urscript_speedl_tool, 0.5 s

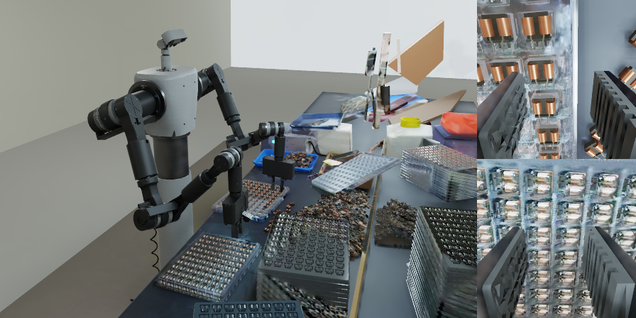R -6 751 1317, 3 100 -2, -35 -1 -94, 28. L 176 796 1792, -2 100 -1, 88 1 -48, 33. Camera 874, 0 34 94, 100 0 0

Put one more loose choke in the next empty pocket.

speedl(in_tool([0.000, 0.000, 0.000, 0.00, 0.00, 0.00]), a=5) # right
rq_move(167) # right
speedl(in_tool([0.344, -0.027, -0.037, -0.03, 0.03, -0.02]), a=5) # left
rq_move(152) # left
